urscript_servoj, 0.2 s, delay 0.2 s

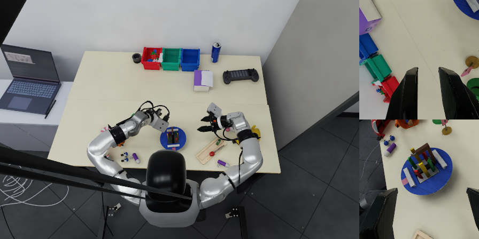R joints -88 -73 83 21 81 26 67, 320 -121 192, 9 86 -51, 88 -31 -36, 64. L joints -105 66 -87 -12 -12 19 -45, 366 76 192, 53 -32 -79, -60 52 -61, 20. Camera -110 -47 1058, 47 3 -88, 2 -100 -2
servoj([-1.5434, -1.2823, 1.4468, 0.3634, 1.4176, 0.4615, 1.1779]) # right
rq_move(59) # right
servoj([-1.8265, 1.1440, -1.5178, -0.2016, -0.2023, 0.3303, -0.7897]) # left
rq_move(195) # left

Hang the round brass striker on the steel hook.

rq_move(60) # right
servoj([-1.6011, 1.2228, -1.3764, -0.2901, -0.3724, 0.4745, -0.5304]) # left
